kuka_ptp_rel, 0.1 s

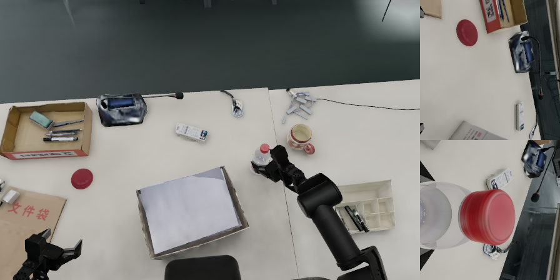R joints -9 -45 17 -108 -36 39 17, 508 -222 114, 65 50 -58, 61 -79 0, 65. L joints 48 17 56 -138 21 39 -52, 249 448 191, 75 -26 -60, -34 -94 -2, 107. Camera 77 -30 1325, 39 0 -92, -4 -100 -2

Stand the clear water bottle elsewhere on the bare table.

R: PTP_REL {A1 -0.11, A2 -0.31, A3 -0.56, A4 -1.07, A5 -0.67, A6 1.06, A7 -0.31}
R: GRIP(48.3)
